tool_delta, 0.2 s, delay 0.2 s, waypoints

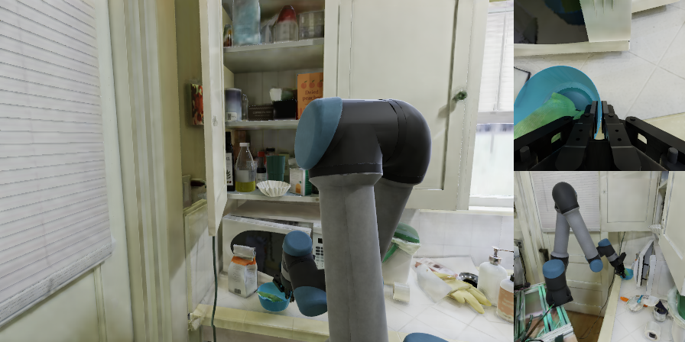R 112 518 774, 1 87 50, 90 21 -38, 5. Camera 579, 0 12 99, 100 0 0

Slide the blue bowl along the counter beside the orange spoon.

R532582495519493465495
